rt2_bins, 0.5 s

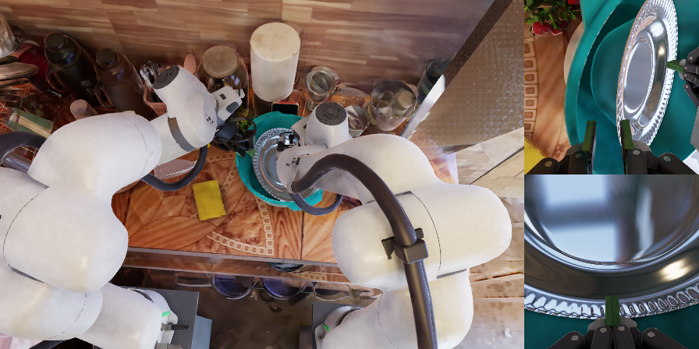R 442 -157 68, 0 0 -100, 100 -4 0, 0. L 446 36 165, -5 -47 -88, -6 -88 47, 26. Camera -15 -36 1150, 37 2 -93, 8 -100 1

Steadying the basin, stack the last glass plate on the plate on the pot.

0 128 128 128 128 128 128 255 128 122 118 128 128 128 181
